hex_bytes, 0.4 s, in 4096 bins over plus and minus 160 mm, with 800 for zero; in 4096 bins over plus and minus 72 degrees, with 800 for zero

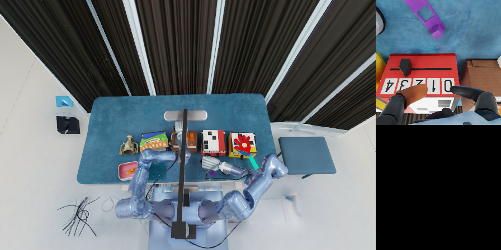R 110 1261 410, 2 82 57, -100 1 3, 31, tips 3 100 112, -8 127 135, -13 79 74, -29 84 66, -47 88 59. L -65 1251 593, -1 100 0, 3 0 100, 15, tips -3 104 107, 14 122 133, 23 76 91, 36 81 75, 55 88 71. Camera 1383, -2 89 46, 100 2 0

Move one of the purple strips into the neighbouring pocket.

800800800800800800A4C8008008008008008008008008008008008008008008008857F25EF83886C802FFF800800800800800800800800800800800800800800800
